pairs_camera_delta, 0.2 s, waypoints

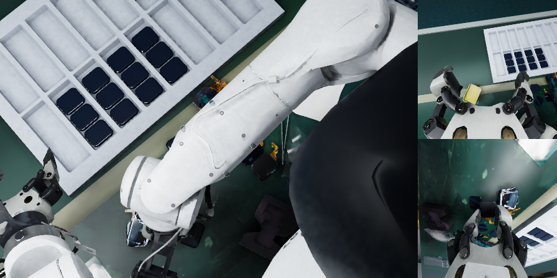R -71 156 994, -5 37 93, -95 -29 7, 32. L -295 55 856, -45 -56 70, 84 -52 12, 120. Camera 1068, 0 -21 -98

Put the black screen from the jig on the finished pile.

R: position x=-32 y=+1 z=+1 rotation rx=+0.0 ry=-0.8 rz=-1.7 grip=-6
